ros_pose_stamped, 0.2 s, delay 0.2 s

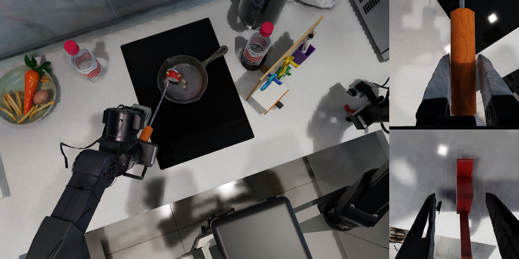R 212 -514 20, 14 3 -99, 21 -98 0, 44. L 354 118 180, 21 -17 -96, -62 -78 1, 22. Camera 230 24 906, 15 -6 -99, -38 -93 0
right_pose: {position: {x: 0.2124, y: -0.5141, z: 0.0202}, orientation: {x: -0.992, y: -0.103, z: -0.073, w: 0.007}}
right_gripper: {position: 0.0436}
left_pose: {position: {x: 0.3539, y: 0.1179, z: 0.1802}, orientation: {x: 0.936, y: -0.325, z: 0.127, w: 0.049}}
left_gripper: {position: 0.0224}

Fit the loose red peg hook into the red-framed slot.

right_pose: {position: {x: 0.2122, y: -0.5135, z: 0.0176}, orientation: {x: -0.992, y: -0.104, z: -0.070, w: 0.007}}
right_gripper: {position: 0.0000}
left_pose: {position: {x: 0.3538, y: 0.1176, z: 0.1802}, orientation: {x: 0.936, y: -0.325, z: 0.127, w: 0.049}}
left_gripper: {position: 0.0003}
